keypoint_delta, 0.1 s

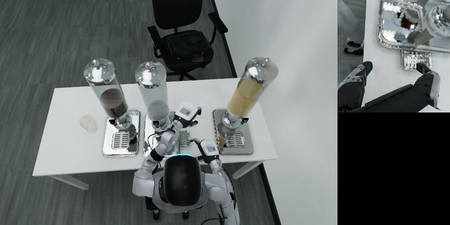R 127 1062 353, -62 76 20, -3 -27 96, 81, tips 12 86 173, 11 188 178, -1 112 104, -22 117 102, -41 127 102. L 144 899 467, 59 80 10, 42 -41 81, 31, tips 13 110 163, 20 162 176, 17 112 102, 38 117 97, 57 126 94. Camera 1145, 0 87 48, 100 0 0

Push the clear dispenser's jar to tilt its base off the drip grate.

R502500513500498505501502494t500501500i500499500 L512490525475510522486507526
